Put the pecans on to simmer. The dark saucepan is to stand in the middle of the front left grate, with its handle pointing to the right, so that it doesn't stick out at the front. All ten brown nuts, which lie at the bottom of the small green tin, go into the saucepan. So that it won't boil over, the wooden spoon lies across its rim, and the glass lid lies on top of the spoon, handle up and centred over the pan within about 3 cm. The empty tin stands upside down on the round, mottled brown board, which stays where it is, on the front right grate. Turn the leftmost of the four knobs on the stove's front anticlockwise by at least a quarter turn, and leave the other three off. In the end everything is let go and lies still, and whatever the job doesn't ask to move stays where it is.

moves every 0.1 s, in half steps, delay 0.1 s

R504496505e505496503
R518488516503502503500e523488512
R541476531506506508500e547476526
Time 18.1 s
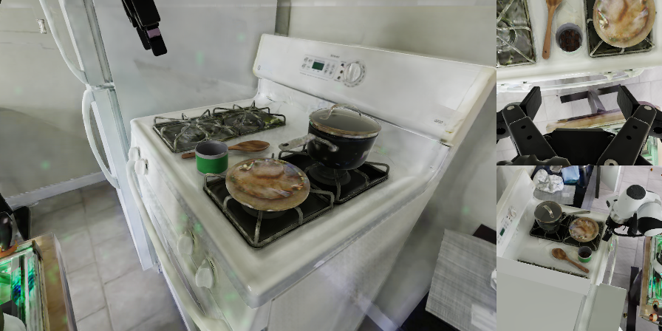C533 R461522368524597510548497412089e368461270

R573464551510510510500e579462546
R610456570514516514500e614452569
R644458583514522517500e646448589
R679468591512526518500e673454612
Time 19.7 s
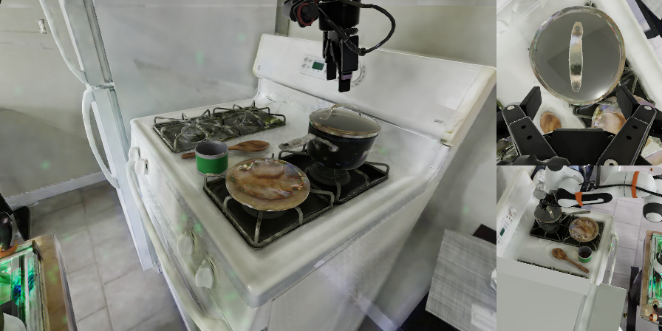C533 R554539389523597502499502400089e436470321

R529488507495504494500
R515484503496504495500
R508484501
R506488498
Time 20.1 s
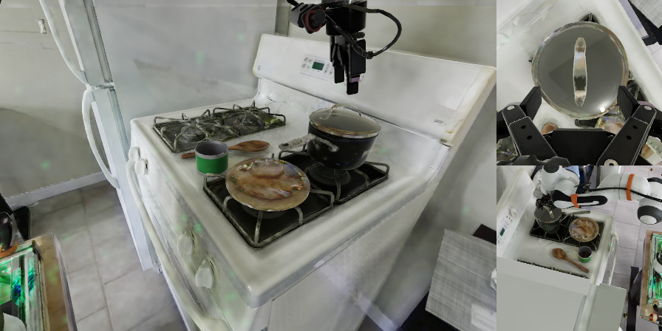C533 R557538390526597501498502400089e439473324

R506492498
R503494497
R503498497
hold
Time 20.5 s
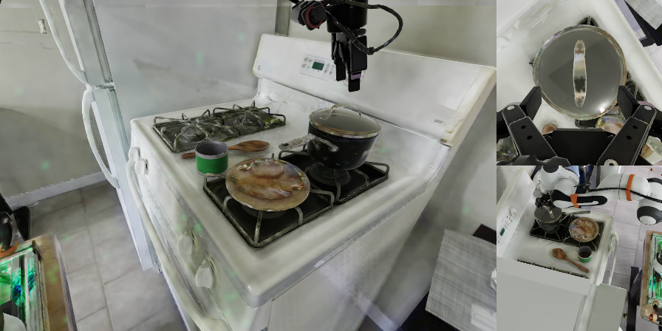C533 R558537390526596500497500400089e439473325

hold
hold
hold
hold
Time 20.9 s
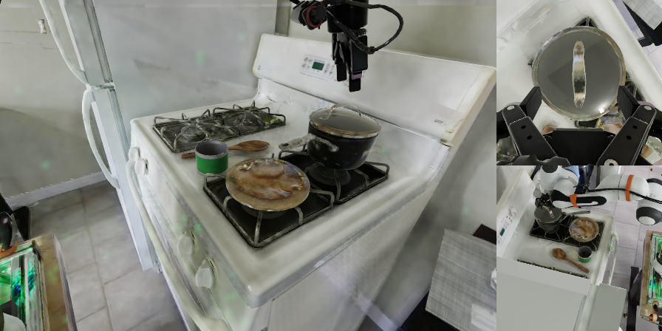C533 R558537390526596499497500400089e439474325

hold
R503518500500500500460
R507538499500500500460
R513556500500500500463
R517566499500498500473
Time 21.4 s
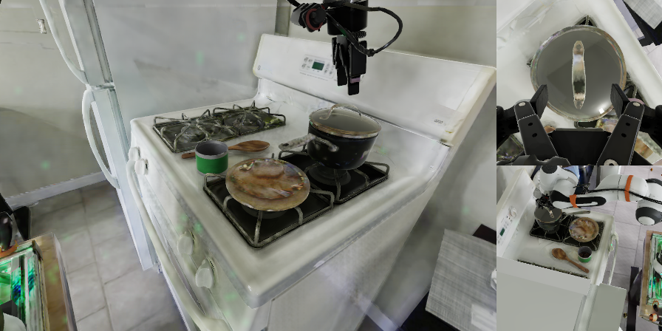C533 R558540390525597498497499400067e440475326

R518562500502498499482
R518554500504498499491
R513534500
R508518501506498498500
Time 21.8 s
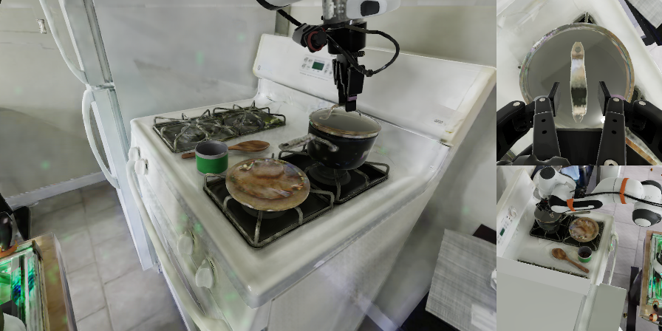C533 R560548390525597496497497400048e442477328

R503508503506498498460
R500504503506498498460
R500504503507498499460
R500504503507498499464
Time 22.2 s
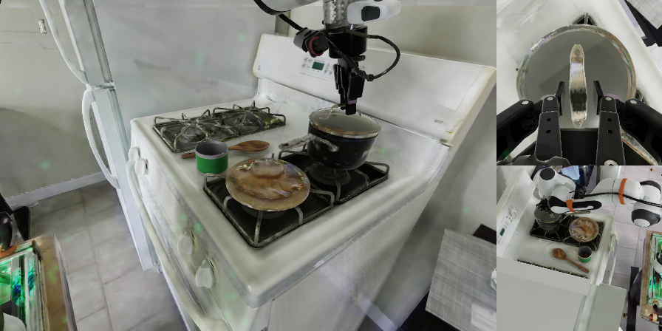C533 R561549390526597496497497400027e442478328

R497504500507498499473
R494504499506498501480
R492504499504498502480
R490504500503498503480
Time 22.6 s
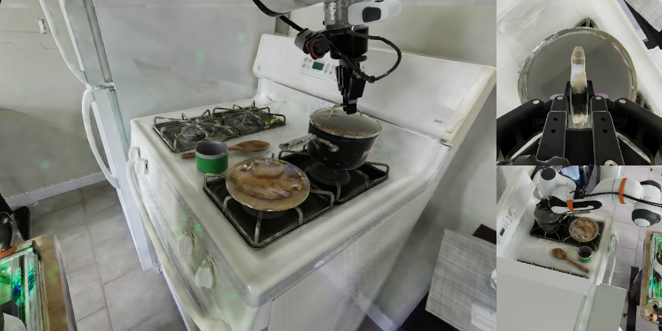C533 R562549390527596498496499400020e442478328

R490504500
R490504500
R492504499
R493504501
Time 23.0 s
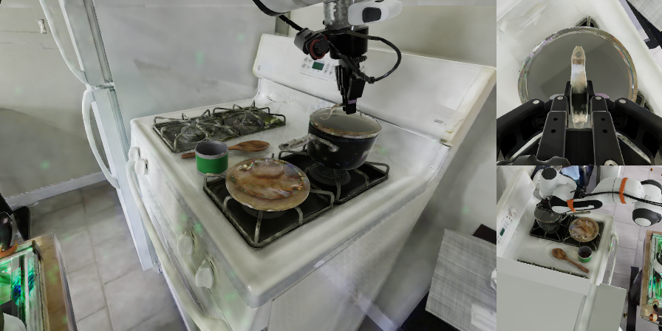C533 R562549390527596499497500400020e442477327

R493478501
R494452502
R482436520500490500490
R474422537499480498490
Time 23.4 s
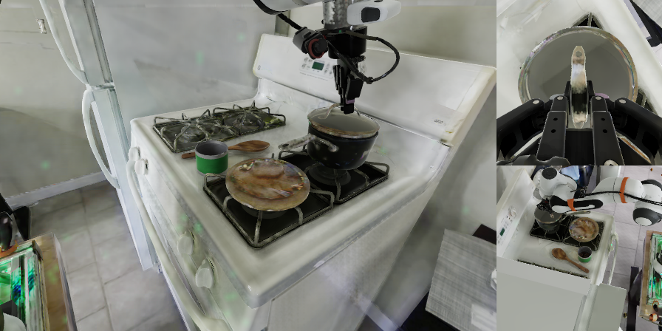C533 R560548391525597500499500400020e441476327

R451430576499462498490
R432444606499448498490
R417462628497438497490
R410474639497432497490
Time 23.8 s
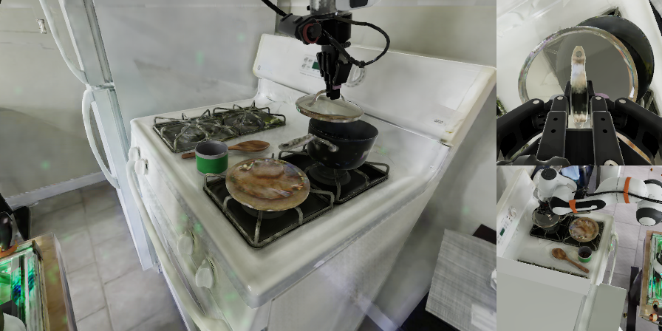C533 R549543404523597506522501402020e438475327

R410482639498430494490
R416484637499428493490
R423492636502430493490
R429504637502430493490
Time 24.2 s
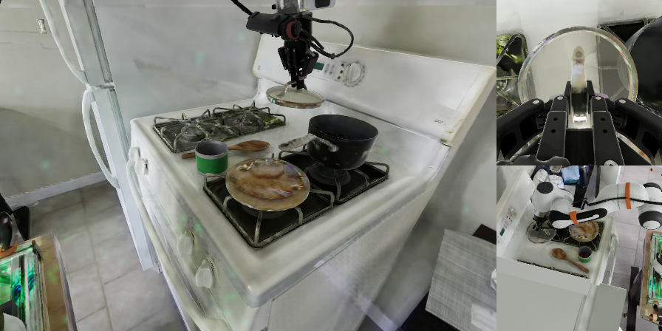C533 R531544426518597514557501418020e435475331

R436518639502430493490
R441530642502432493490
R444534650504432492490
R447538653504432492490
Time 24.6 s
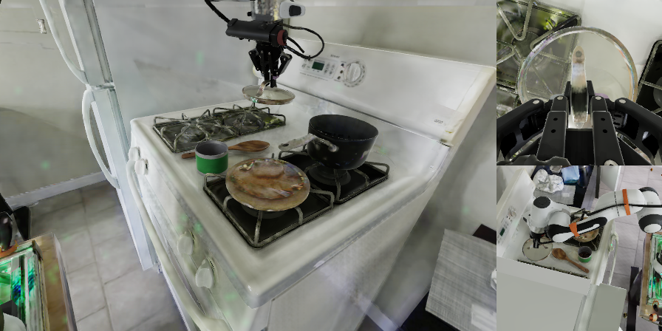C533 R515551444511597520583502444020e435479336

R451542652504436492490
R455546646505438493490
R475558617505452493490
R492568587502466493490
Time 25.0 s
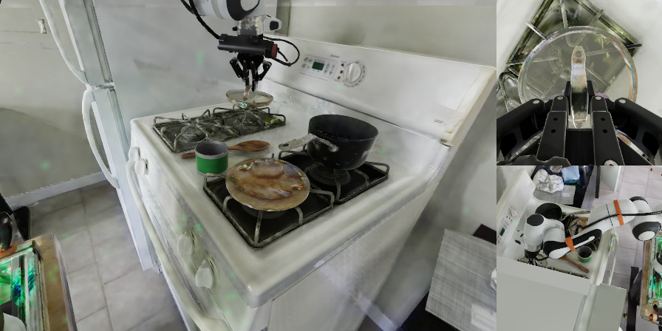C533 R501561464504597524597503474020e436488344

R513560554502482493490
R528546537502492493490
R533528527504496492490
R533514522504500492490
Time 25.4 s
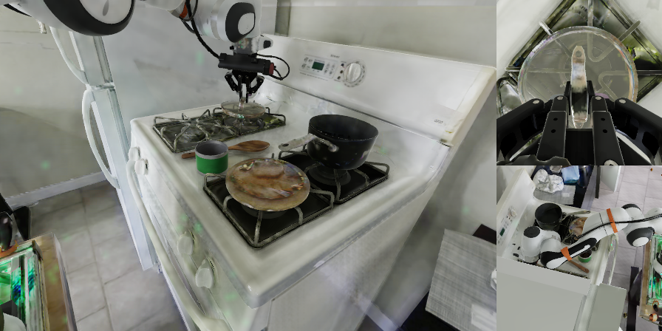C533 R499571468501597524598503482020e438495349

R531504519504500492490
R528502516502502493490
R528502516502502493490
R527502514502502493490
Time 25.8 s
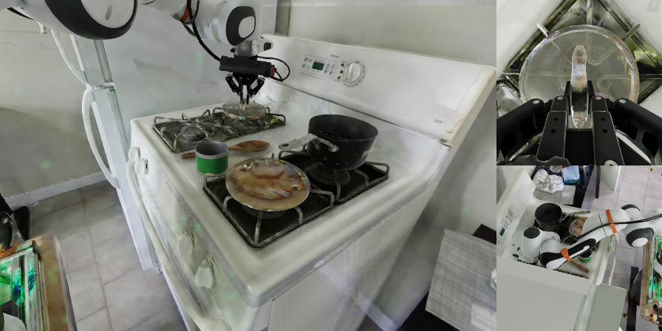C533 R500572469502597525598503483020e438497349

R527502514502502493529
R527502514502502493529
R527502514502502493529
R523500512501500494521
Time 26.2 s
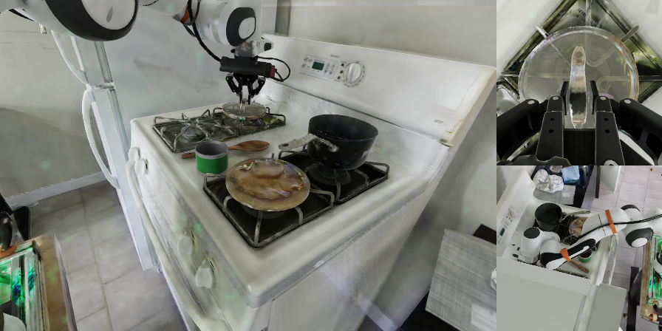C533 R500573469502597525598502482032e438497349

R518498509501500494512
R509494505
R503494503
R500494500
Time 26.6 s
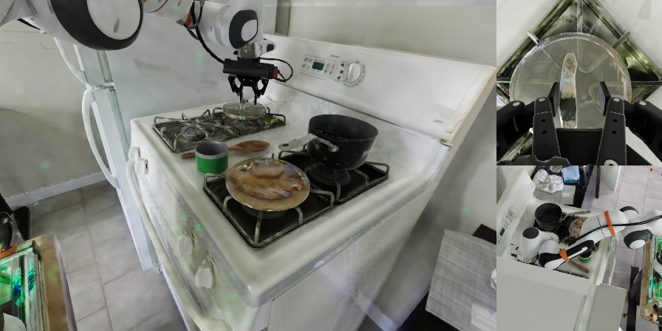C533 R503573471505596526598500482049e439500350

R499494498
R499494496
R498494494
R498496494
R498496494
R498496494
R498496494
R498496494
R498496494
R498496494
R498496494
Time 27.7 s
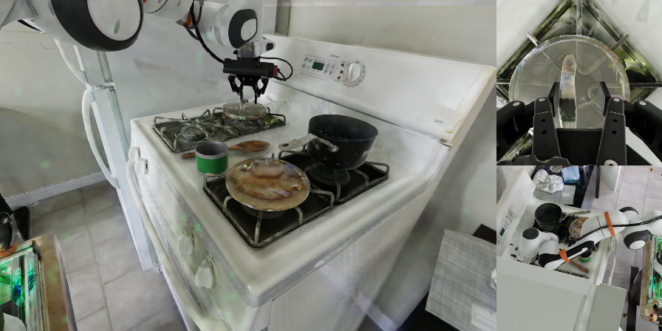C533 R503573471505596526598499482049e439500351

R496498495
R496500495
R496502498
R496502498
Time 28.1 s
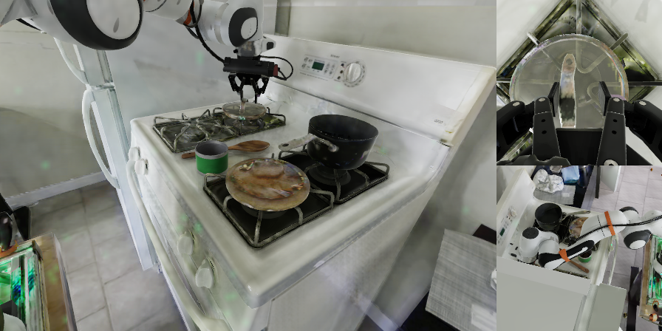C533 R503572471505597526598499482049e439500351

R496502498
R496502498
hold
hold
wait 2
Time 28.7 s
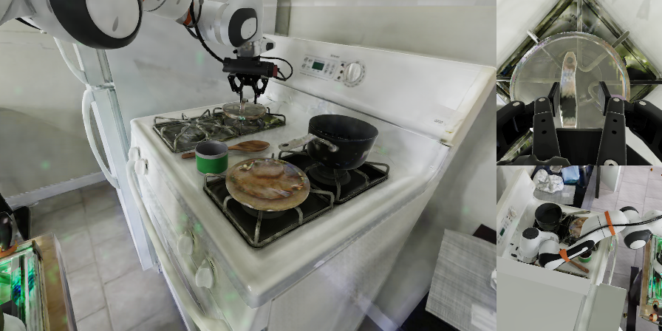C533 R503572470505597525598500482049e439499350

hold
hold
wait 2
R502474499
R501448494
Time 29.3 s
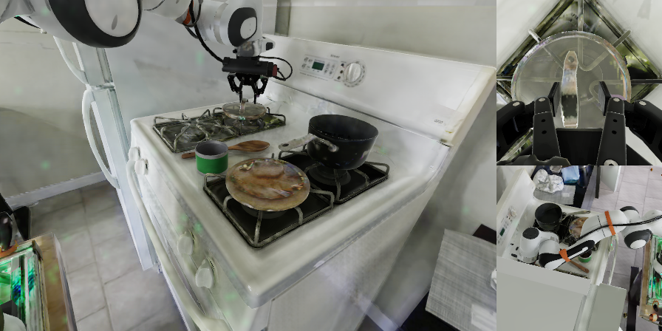C533 R503572470505597525598500482049e438498350

R502414480500502500494
R502390465498504501494
R515402428498512501500
R528424399501522502500
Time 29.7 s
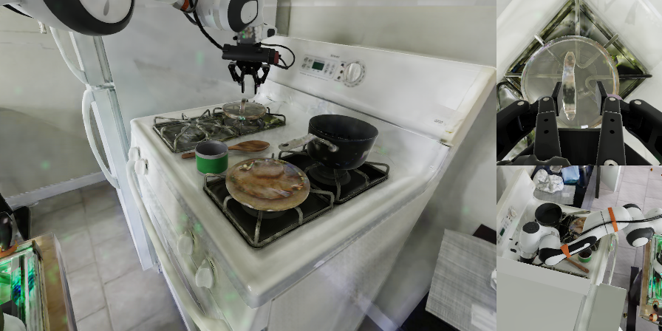C533 R504558468507596527598499480043e437492346

R540454363501530502500
R548472341501536502500
R549482330503540500500
R549482327504540499500
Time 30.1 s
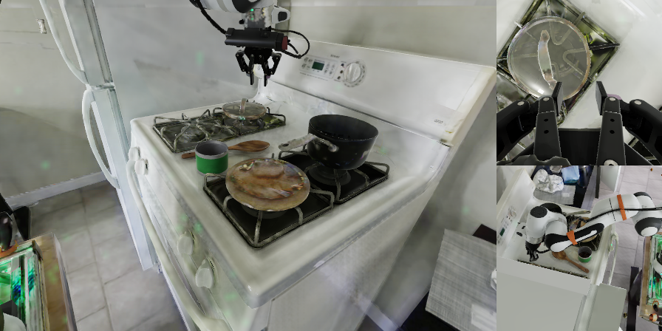C533 R513551448511596525593499464043e435479335

R549484330506542501500
R553484335504544502500
R563488344504548502500
R572492355503550503500
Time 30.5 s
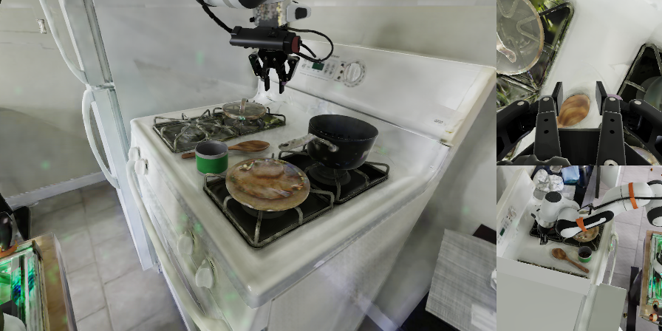C533 R524549422517596522583499444043e431468323

R584498366504552505500
R593502374502554506500
R604506381499556506500
R609510387498556507500
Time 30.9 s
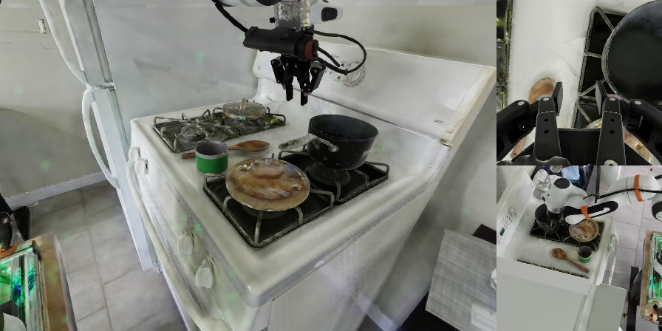C533 R537550400520597516564500423043e431465317

R611512390496556508500
R618514395495556509500
R618514408495552509500
R618512420494548508500
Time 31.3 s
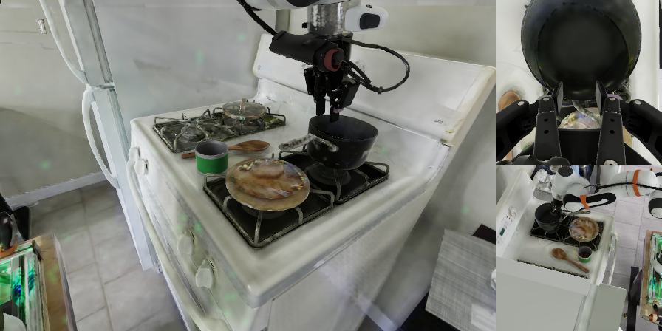C533 R551552379519598509538501408043e435467315

R599510447495538507500
R583508468497530505500
R557504497500518503500
R540500514500508503500
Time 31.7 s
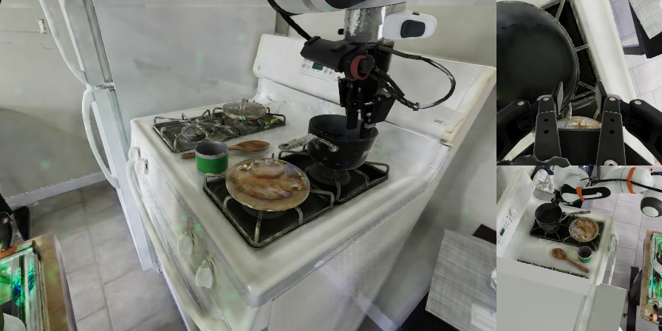C533 R561554368518598503521500402043e441470316

R526498522
R522496523
R521496522
R519496520
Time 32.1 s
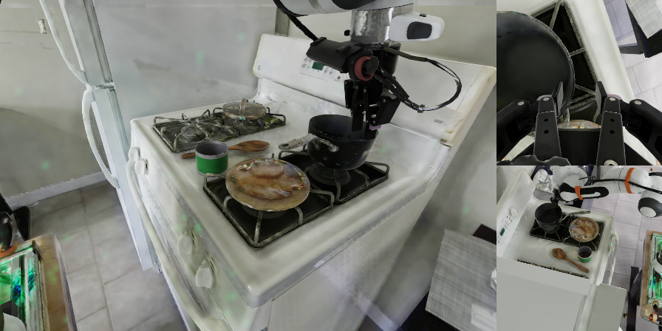C533 R562554368516599503520500402043e443472317

R522494521
R524488517
R519480513
R512478508
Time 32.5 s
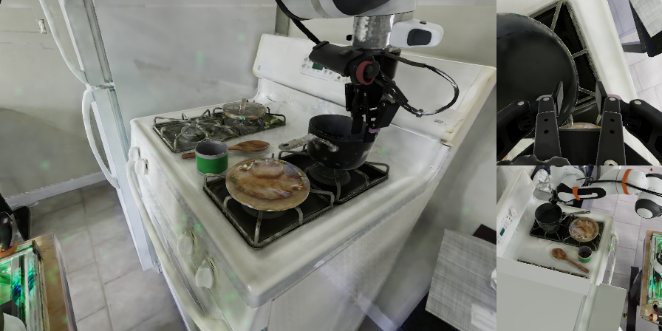C533 R564556370515599503520500402043e445474318

R504482505
R500490500
R496498498
R495502497
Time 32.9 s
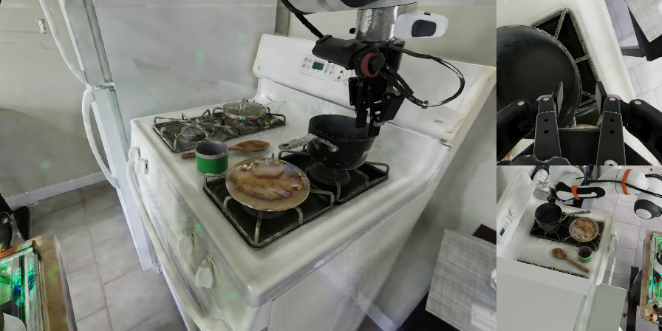C533 R565553371517599503520500402043e445475319

R495502497
R495502497
R495502497
R495502497
R495502497
R496502498
R496500498
hold
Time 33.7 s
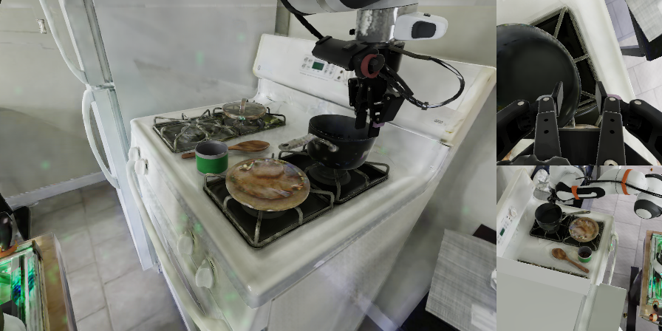C533 R565554370516599503520499402043e445475319

hold
R497496500
R497496500
R499518498
R500542500502502499500
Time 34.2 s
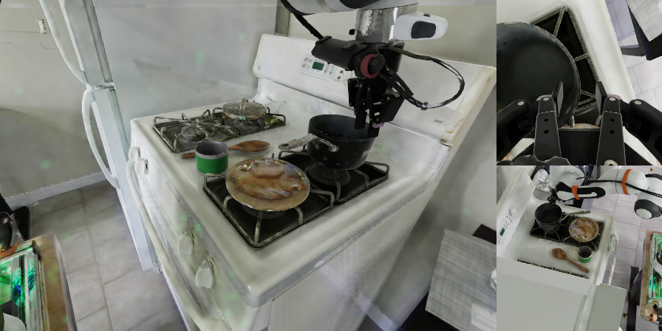C533 R565554370516599503520499402043e445475319

R501558502
R504566502
R505564503
R509560505
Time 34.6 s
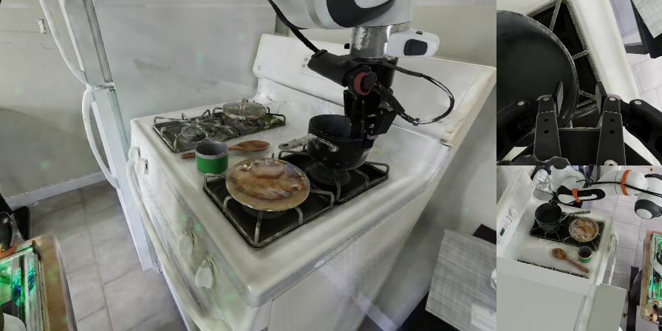C533 R563562369516599503520500402043e445475319

R512542508
R515528509
R516514510502500496460
R516508510502500496460
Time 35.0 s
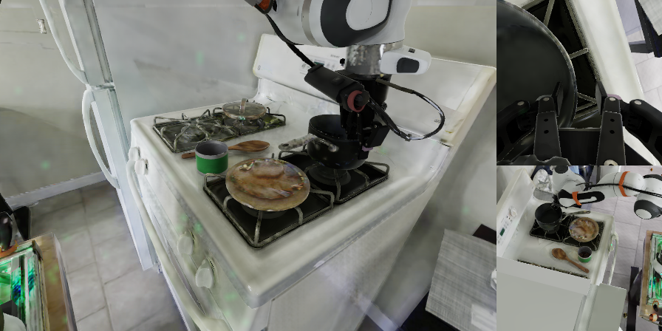C533 R563566369516599503520500402040e445475319

R516508510500500497460
R513508510500500497470
R513508510500500497479
R511508507500502497488
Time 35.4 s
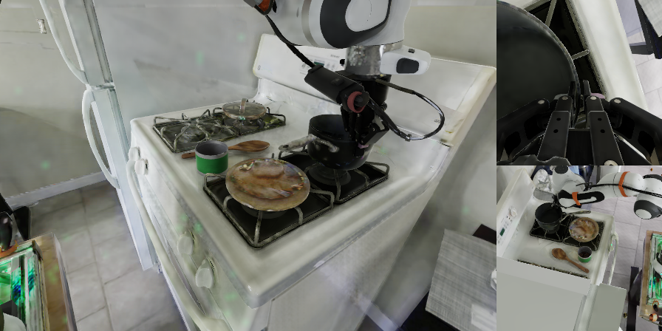C533 R564566370517599504520500402007e445475319

R510508502499502498493
R508508501500502500493
R508508501500502500493
R508508501
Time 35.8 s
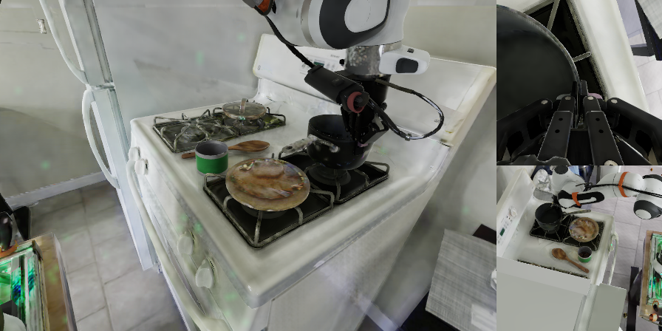C533 R564566370517598504520500402007e445475320

R507508499
R506508498
R504508499
R503482497
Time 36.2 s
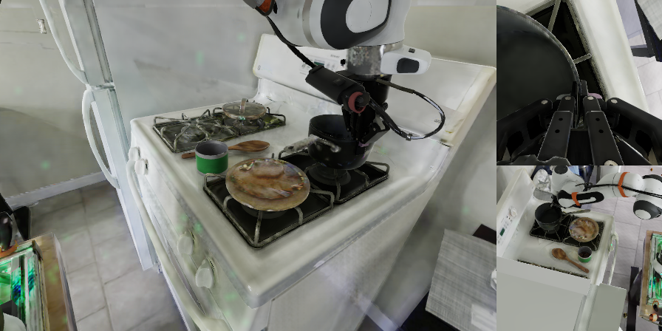C533 R564566370517598504520500402007e446476320

R502454499
R489428509498496501493
R477404519498488501493
R444404549498470501494
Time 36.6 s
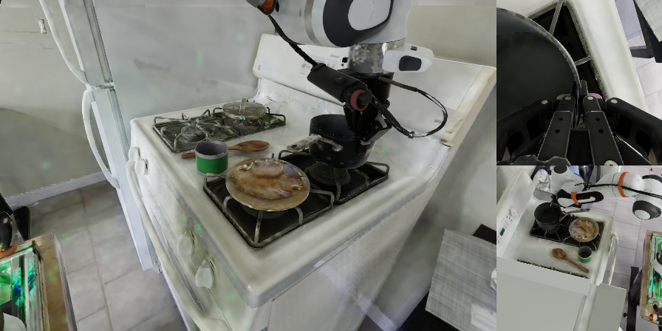C533 R565564372517598504520500402006e446476320

R415410573499454498494
R385422593497442500494
R365432601498436501494
R354438597498432501494
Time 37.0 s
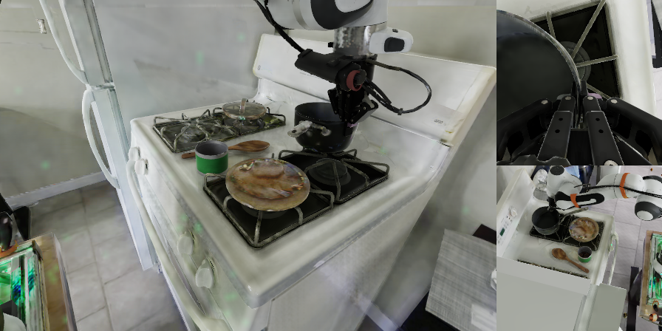C533 R558560384517598507539500408006e443475321

R354442590498432501494
R356442580499432498494
R358444576499432498494
R356444574499432496494
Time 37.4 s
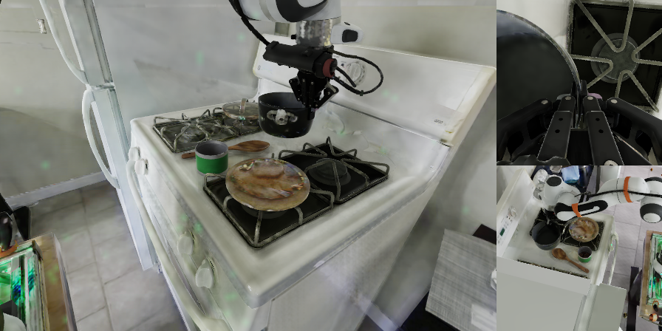C533 R537558404511599513570501428006e437471323

R355446573499432496494
R354448571499432496494
R353450567501434494494
R353452564501436494494
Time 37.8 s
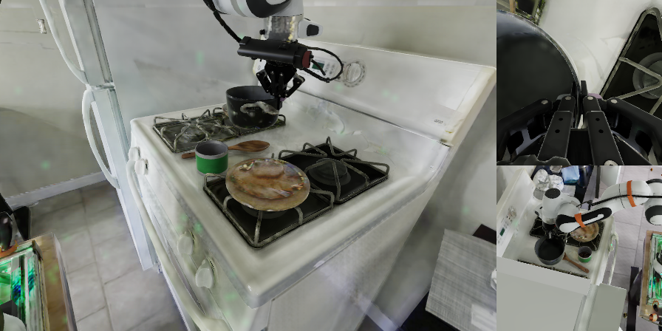C533 R518558420506599515589502455006e432470324

R353452561501436494494
R355452563501436494494
R356452562501436494494
R362458556501438494494
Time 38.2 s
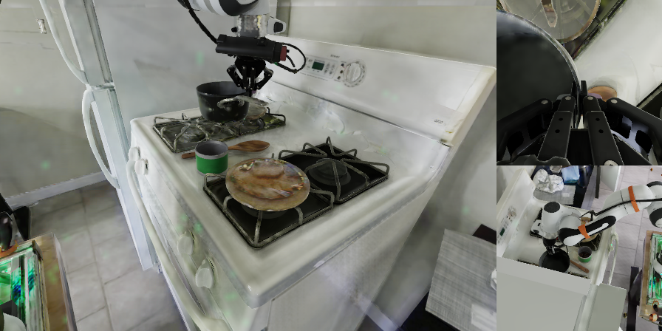C533 R498558434501598517599502484006e428469327

R370466553501442494494
R400492533499454496494
R430518516499466496494
R464530501499478496494
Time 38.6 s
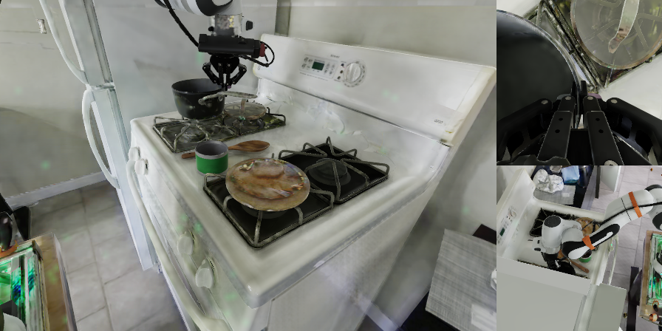C533 R481560443496598517600502507006e426469329

R486530493501486494494
R494516489501490494494
R494504489502492493494
R493502488501494494493
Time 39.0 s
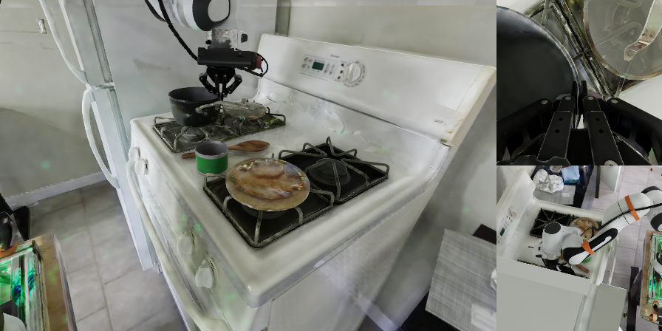C533 R480566444496598517599502510007e427471331

R491502486501494494493
R491502486501494494493
R491502486501494494493
R491502486501494494536
R491502486501494494536
R491502486501494494534
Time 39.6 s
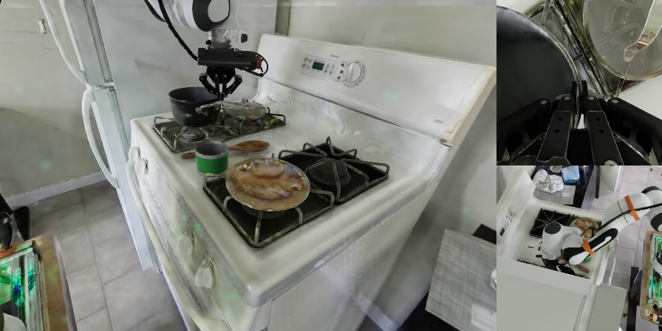C533 R480567444496598518599502511017e427471331

R491492486499494496525
R493484488499496496517
R494478489499498498508
R495480491
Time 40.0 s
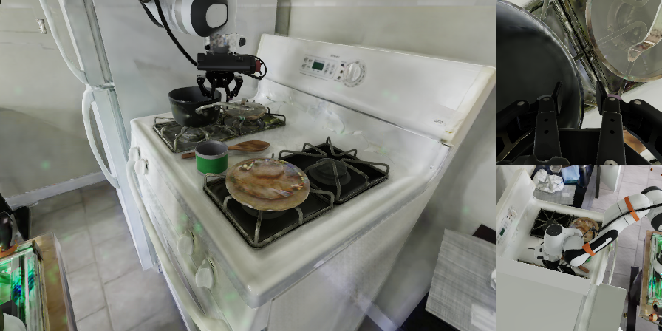C533 R479568443498598518599500513043e426470330

R497488490
R498496491
R499504493
R499506496
